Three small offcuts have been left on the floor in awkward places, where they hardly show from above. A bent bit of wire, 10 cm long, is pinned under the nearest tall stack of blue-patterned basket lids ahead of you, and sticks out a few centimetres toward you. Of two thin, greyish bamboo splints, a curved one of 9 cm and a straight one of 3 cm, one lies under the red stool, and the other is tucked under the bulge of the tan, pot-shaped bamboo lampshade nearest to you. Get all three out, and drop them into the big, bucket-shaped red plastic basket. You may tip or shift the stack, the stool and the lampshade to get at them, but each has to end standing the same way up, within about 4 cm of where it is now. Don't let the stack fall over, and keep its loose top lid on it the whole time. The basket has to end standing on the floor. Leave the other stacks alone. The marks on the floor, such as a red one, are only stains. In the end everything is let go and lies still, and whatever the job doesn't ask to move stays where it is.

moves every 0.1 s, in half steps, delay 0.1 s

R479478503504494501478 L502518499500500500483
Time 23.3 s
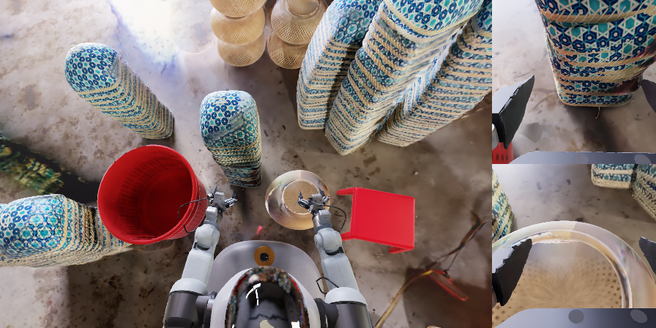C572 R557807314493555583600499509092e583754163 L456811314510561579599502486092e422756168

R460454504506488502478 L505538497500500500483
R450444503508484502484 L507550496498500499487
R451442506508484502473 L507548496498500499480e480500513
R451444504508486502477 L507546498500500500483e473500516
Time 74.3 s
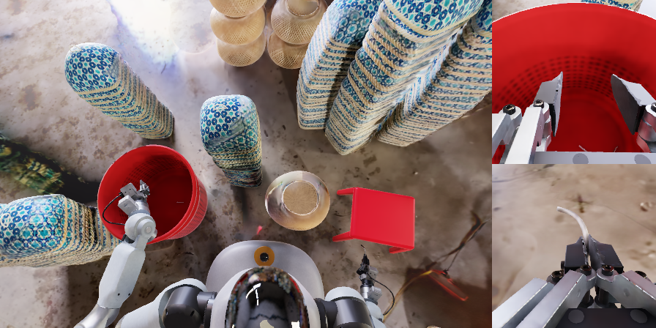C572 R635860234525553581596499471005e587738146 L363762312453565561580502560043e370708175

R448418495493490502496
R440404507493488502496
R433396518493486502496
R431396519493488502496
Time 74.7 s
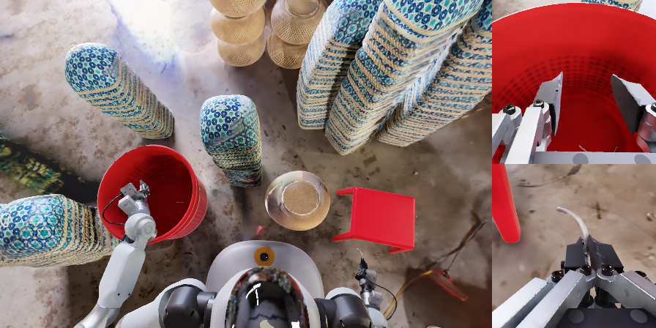C572 R625845231519559578598498478005e585722133 L363762312453565561580502560043e370708175

R429394519493488502496
R430396517491486502496
R431398517491486502496
R431400517493488502496
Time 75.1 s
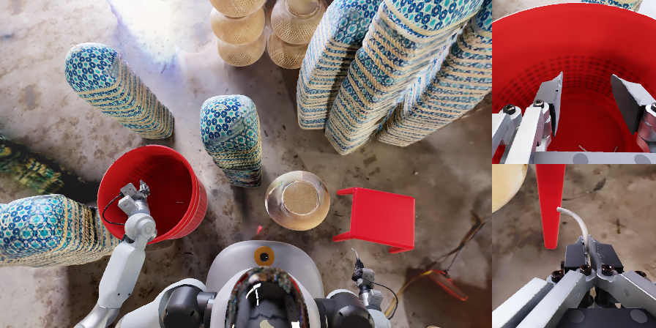C572 R610823233511566574599498487005e587700126 L363762312453565561580502560043e370708175

R432410522493488502496
R434420524495486503496
R436430531497484503496
R440442532499486502496
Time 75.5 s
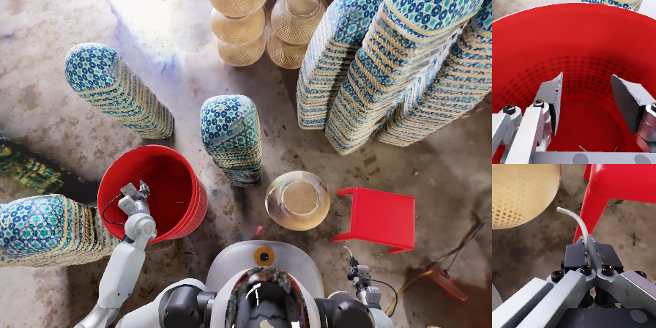C572 R597807236503570571600499497005e588686124 L363762312453565561580502560043e370708175

R442454541502484501496e502486501
R442466541501484502496
R445470546505486503496
R446472550506484502496
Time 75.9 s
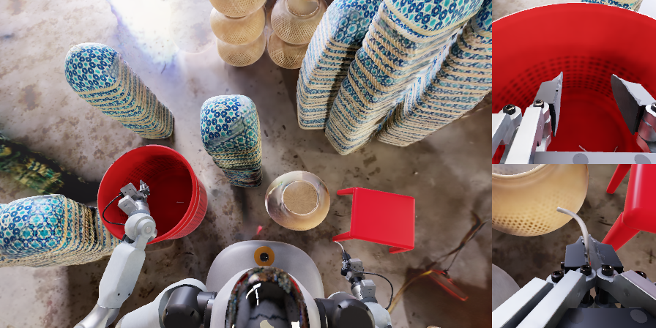C572 R587800243496570572600500506005e590683125 L363762312453565561580502560043e370708175

R444476549506484502496
R444474549506484502496
R444476548505484503496
R444474548505484503496
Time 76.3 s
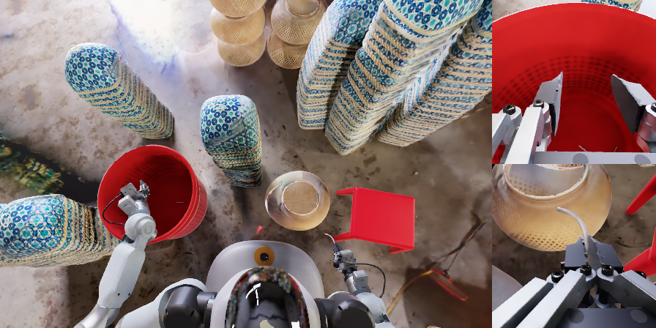C572 R577796252487567573598500518005e595687128 L363762312453565561580502560043e370708175

R444474548504484501496
R444474548506484502496
R447474546506486502496
R456482536503488503496
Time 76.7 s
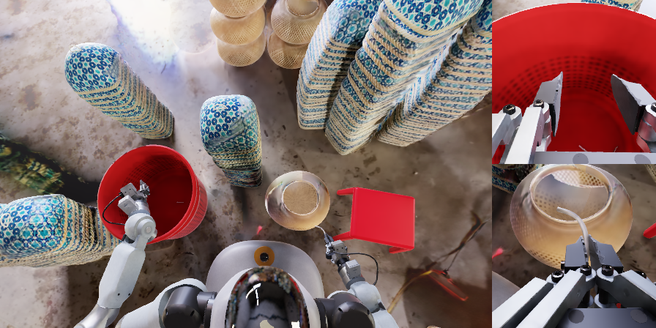C572 R566791260478565573596500528005e601692132 L363762312453565561580502560043e370708175

R463482532503490503496
R479490517
R482490514502496501496
R482492514502496501496
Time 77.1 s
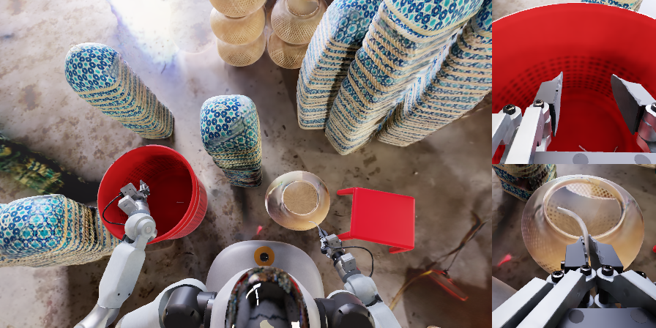C572 R560789265474564572594500534005e605696135 L363762312453565561580502560043e370708175

R481490518504494501496
R484492514
R487494511499496502496
R487494511
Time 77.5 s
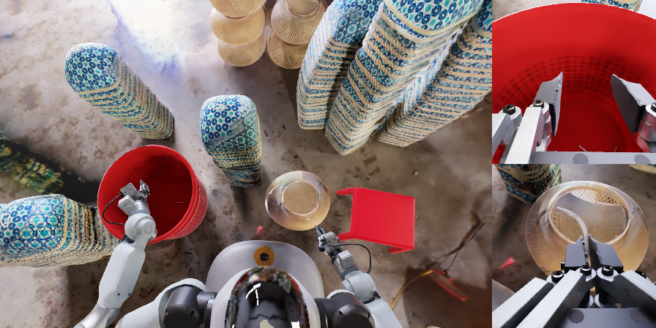C572 R557788268471563572593500537005e607699137 L363762312453565561580502560043e370708175

R489494512502496501496
R487494511
R490496506
R495496503
